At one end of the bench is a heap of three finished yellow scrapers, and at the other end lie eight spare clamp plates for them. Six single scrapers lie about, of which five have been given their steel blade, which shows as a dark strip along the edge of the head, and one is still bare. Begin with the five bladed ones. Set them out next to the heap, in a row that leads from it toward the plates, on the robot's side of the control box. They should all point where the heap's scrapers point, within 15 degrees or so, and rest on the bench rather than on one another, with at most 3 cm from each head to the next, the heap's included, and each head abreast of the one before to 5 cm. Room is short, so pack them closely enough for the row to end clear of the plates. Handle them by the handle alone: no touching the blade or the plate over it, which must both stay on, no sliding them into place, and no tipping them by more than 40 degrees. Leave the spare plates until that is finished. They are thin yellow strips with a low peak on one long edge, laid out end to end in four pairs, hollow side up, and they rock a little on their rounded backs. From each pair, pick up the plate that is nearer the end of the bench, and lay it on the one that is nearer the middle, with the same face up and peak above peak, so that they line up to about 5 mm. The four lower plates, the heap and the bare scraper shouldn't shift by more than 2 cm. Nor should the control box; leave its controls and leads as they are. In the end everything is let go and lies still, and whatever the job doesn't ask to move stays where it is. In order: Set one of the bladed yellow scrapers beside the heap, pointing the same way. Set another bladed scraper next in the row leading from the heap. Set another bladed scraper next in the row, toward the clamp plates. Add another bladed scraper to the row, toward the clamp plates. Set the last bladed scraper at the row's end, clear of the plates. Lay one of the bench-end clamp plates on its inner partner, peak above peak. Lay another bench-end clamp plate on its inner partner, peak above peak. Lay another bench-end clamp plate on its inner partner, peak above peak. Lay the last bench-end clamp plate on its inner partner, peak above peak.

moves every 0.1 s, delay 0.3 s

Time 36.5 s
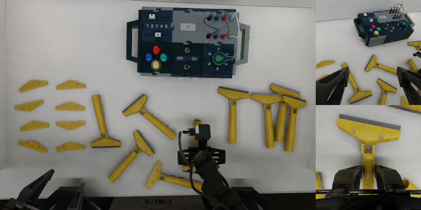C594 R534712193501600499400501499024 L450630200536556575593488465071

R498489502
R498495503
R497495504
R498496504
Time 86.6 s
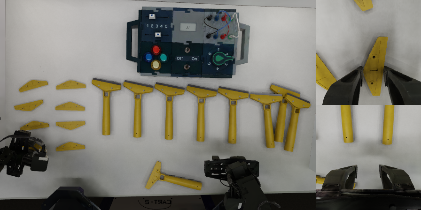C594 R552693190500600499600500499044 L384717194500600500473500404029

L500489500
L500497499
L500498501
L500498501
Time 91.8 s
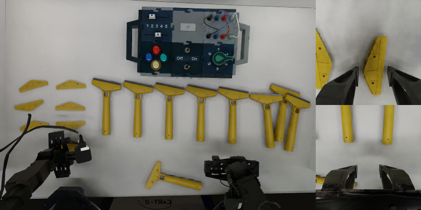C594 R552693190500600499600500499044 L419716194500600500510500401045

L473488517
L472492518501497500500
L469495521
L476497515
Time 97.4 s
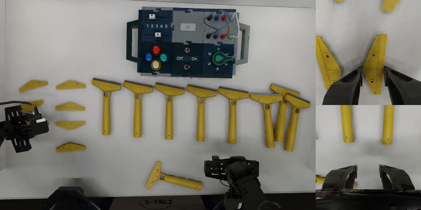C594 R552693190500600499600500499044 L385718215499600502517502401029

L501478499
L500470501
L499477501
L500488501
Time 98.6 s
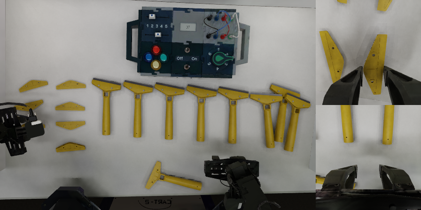C594 R552693190500600499600500499044 L385710214499600502517502401029

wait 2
L513500499500492500490
L526500498500483500490
L538500500500480500490
L543500500500480500490
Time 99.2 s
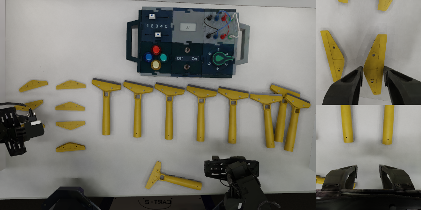C594 R552693190500600499600500499044 L386710214499600502521502402029

L529500500500488500490
L527501499500488499490
L529501499500482500490
L535502500500479500490
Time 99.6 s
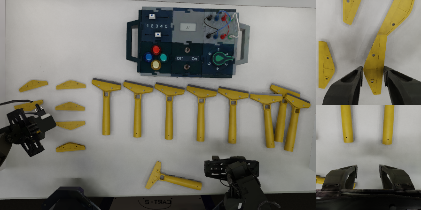C594 R552693190500600499600500499044 L399710214500600501544501410029

L537502500500480500490
L523502499500488500490
L519503499500488500490
L518504500500485500490
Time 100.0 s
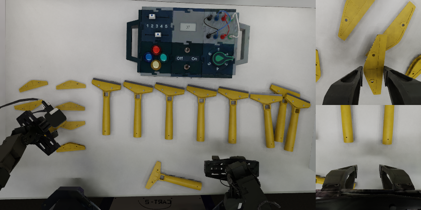C594 R552693190500600499600500499044 L410710213500600501567501426029

L517504500500488500490
L512504500500472500490
L505503499499452500490
L502503499499441500490
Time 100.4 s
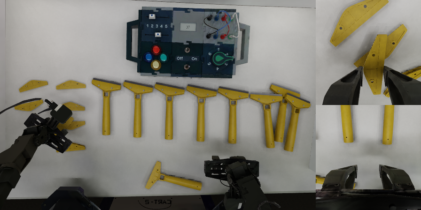C594 R552693190500600499600500499044 L415711213500600501578501438029

L501503500499439500490
L501503500500439500490
L501503500500439500490
L501502501500438500490
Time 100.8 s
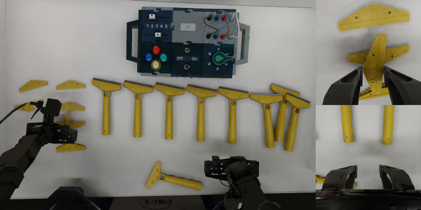C594 R552693190500600499600500499044 L416711213500600501599500513029

L501503500499438500490
L500503499499438500490
L500502500500438500490
L504505499500456500490
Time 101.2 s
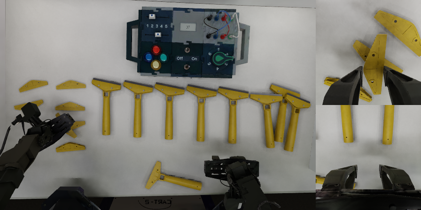C594 R552693190500600499600500499044 L416711213500600501566499575029

L508507498499475500490
L508507498499489500490
L508509498499492500490
L507511497499491500490
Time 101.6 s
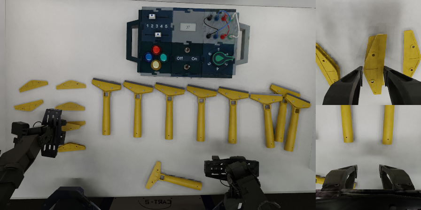C594 R552693190500600499600500499044 L416711213500600502510498599029

L506512497499490500490
L504512497498495500490
L503512497
L502509497
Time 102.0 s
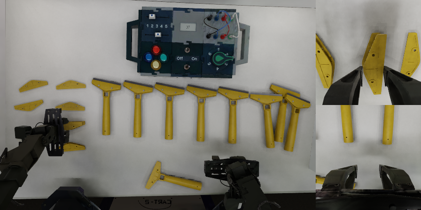C594 R552693190500600499600500499044 L418713213500600503497497600029

L502506498
L502505498
L502505498
L502504498
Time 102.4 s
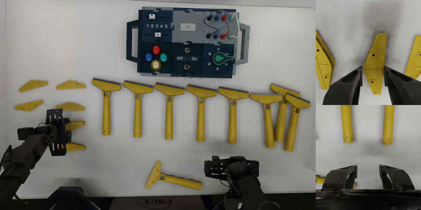C594 R552693190500600499600500499044 L419715213500600501496499600029

L502502499
hold
hold
hold
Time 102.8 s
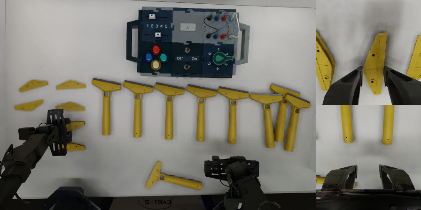C594 R552693190500600499600500499044 L419716212500600500496500600029

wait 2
L499500502
L499501503
L499501503501500500514
L499501502501500500514
L499500502501500500509
hold
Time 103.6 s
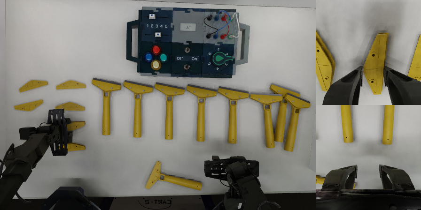C594 R552693190500600499600500499044 L419717212500600500497500600032

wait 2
L498490501500502500510
L498480501500504500510
L499482503501527500506
L499489503501548499500
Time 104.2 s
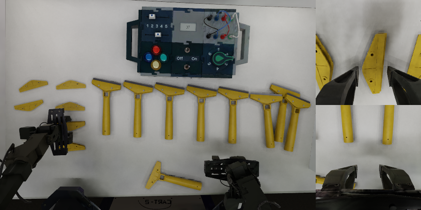C594 R552693190500600499600500499044 L419717212500600500498500600045

L499496502501559499500
L498496503501561500500
L498496505502561500500
L499497504502562500500
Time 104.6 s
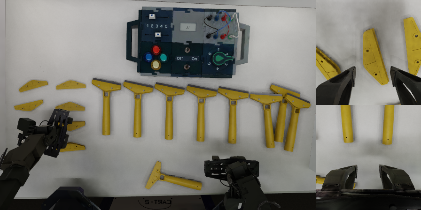C594 R552693190500600499600500499044 L419713212500600499548500588050

L499497504502562499500
L500497505502562499500
L490491515502544500500
L481485525501527500500
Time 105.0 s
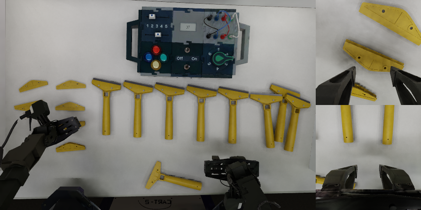C594 R552693190500600499600500499044 L419713212501600500599500515050

L480484526501514500500
L477489528502512500500
L474493531502514500500
L478495526501511500500
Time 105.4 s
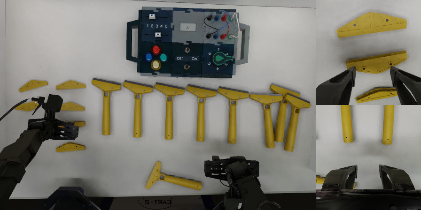C594 R552693190500600499600500499044 L414709218500600500597499478050

L477497527501512500500
L475498531501517500500
L480497524501512500500
L479497524501512500500
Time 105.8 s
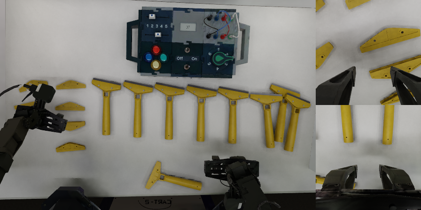C594 R552693190500600499600500499044 L406708227500600500592500460050

L478497527501516500500
L475497530502519500500
L473498530502519500500
L475499528502519500500
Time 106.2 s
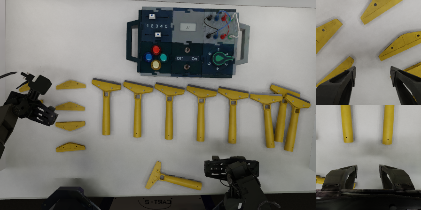C594 R552693190500600499600500499044 L401708234500600499583499445050

L478499526501519500500
L485498519501512500500
L487498517502511500500
L488499516502512500500
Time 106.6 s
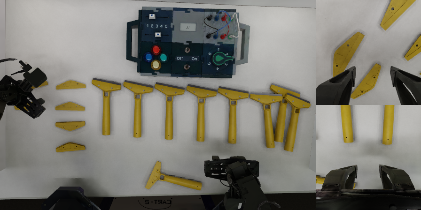C594 R552693190500600499600500499044 L392710243500600500566499425050

L488499515502511500500
L489500512502511500500
L491499512502511500500
L492500510502510500500
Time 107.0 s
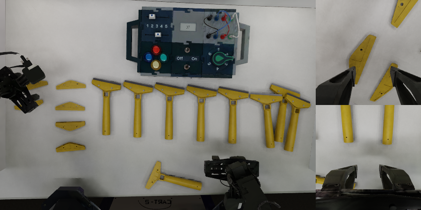C594 R552693190500600499600500499044 L389711247500600499554499416050

L493500509502508500500
L494500508502510500500
L494501507502513500500
L495500507502512500500
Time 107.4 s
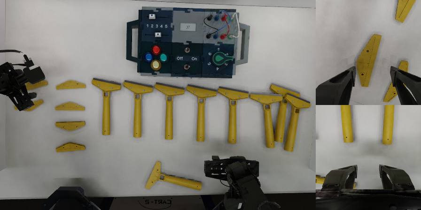C594 R552693190500600499600500499044 L387713249500600499541499409050

L496499505502507500500
L496496505
L496494505
L497494505
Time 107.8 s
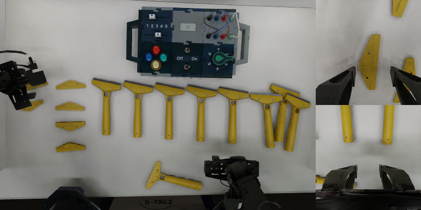C594 R552693190500600499600500499044 L387715249501600499528499404050

L497494505
L497494505
L497495504
L498496504
L498496503
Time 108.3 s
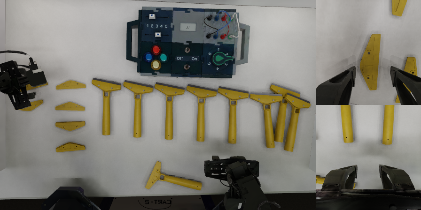C594 R552693190500600499600500499044 L386715250500600500527499404050

L499497502
L500497501
L500497501
L500498501
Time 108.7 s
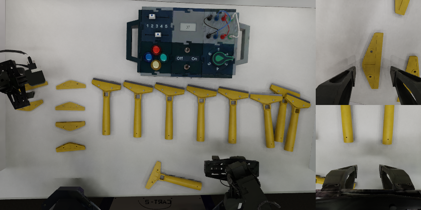C594 R552693190500600499600500499044 L386714250500600500528500404050

L500498501
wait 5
L500503500
L500506500500499500500
L500507501
L501510499
L501513498
L501515497
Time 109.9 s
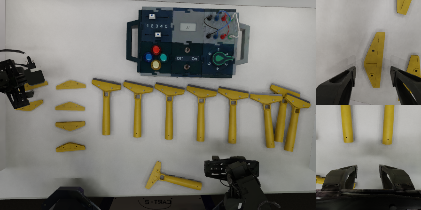C594 R552693190500600499600500499044 L385714251500600502528502404050

L501515497
L502514497
L502514497
L501514496
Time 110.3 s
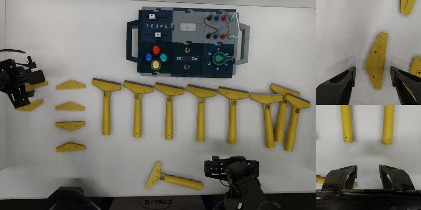C594 R552693190500600499600500499044 L385716252500600502528502404050

L502514496
L502513496
L502513496
L502514496
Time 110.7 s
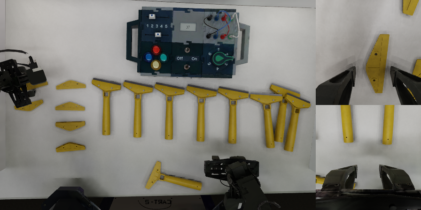C594 R552693190500600499600500499044 L385717252500600503528502404050

L501514496
L500500500500500500500
L500500500
hold
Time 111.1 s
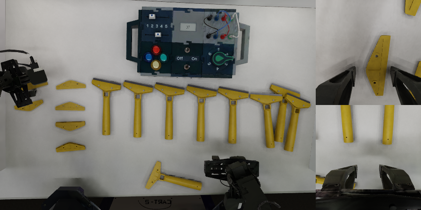C594 R552693190500600499600500499044 L385718252500600503528503404051

hold
L500502499500500500469
L500502499500500500469
L501502499500500500481
L501502499500500500491
L501501499500500500491
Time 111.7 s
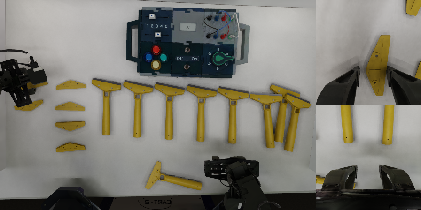C594 R552693190500600499600500499044 L385718252499600503528503404029

L500501499499500500492
L501495498
L501489498
L500479500
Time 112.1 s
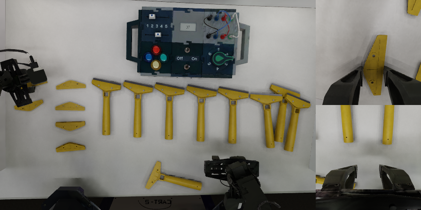C594 R552693190500600499600500499044 L385718252499600503528503404029

L499470501
L500478501
L501488500
L500496500
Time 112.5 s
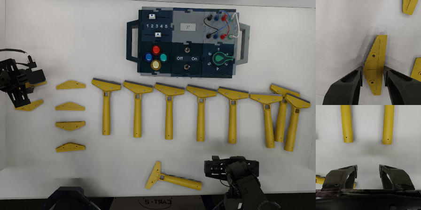C594 R552693190500600499600500499044 L385713252500600503528503404029

L500498500
hold
L500498500
hold
